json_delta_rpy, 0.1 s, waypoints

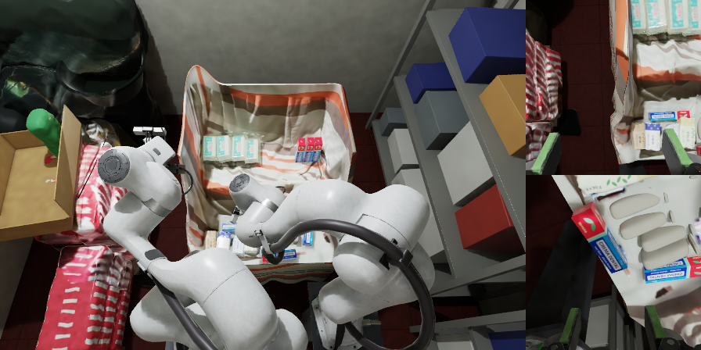R 239 -24 98, -15 -31 -94, 94 -33 -4, 62. L 350 316 392, 47 0 -88, 0 -100 0, 91. Camera -135 39 1240, 48 -3 -88, -3 -100 1

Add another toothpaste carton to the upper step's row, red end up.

{"right": {"position": {"x": -24.9, "y": 31.4, "z": -49.1}, "rotation": {"roll": -2.0, "pitch": 0.0, "yaw": 14.2}}, "left": {"position": {"x": -0.5, "y": 0.5, "z": -0.6}, "rotation": {"roll": -0.1, "pitch": 0.1, "yaw": -0.3}}}
